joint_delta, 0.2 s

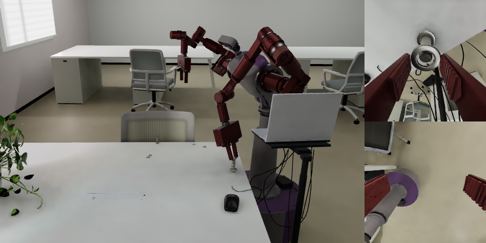R joints 81 24 -10 -117 118 104 56, 289 -415 283, 2 3 -100, -5 -100 -3, 92. L joints 106 -66 -112 -115 -108 53 -1, 333 402 84, -15 29 -95, -87 -49 -1, 35. Camera 1087 1738 816, -32 -88 -34, -94 34 0

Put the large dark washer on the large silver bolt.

L502499505499503496498489
